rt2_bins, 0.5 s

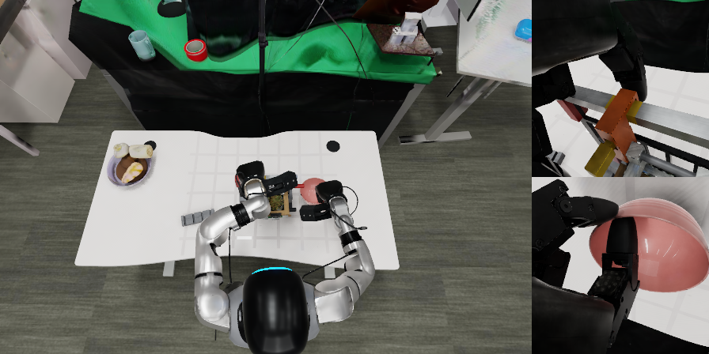R 340 -222 80, -9 -4 -100, 95 30 -10, 2, tips -7 84 123, 3 95 122, -44 50 62. L 377 -3 210, -7 -19 -98, -99 12 4, 81, tips -19 -38 126, -22 -133 125, -52 -47 58. Camera 1 3 1077, 42 -2 -91, -8 -100 -2

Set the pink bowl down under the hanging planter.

0 109 124 135 114 127 171 255 128 128 128 128 128 128 128 128 128 130 132 156 134 126 121 35 128 128 128 128 128 128 128 128 128
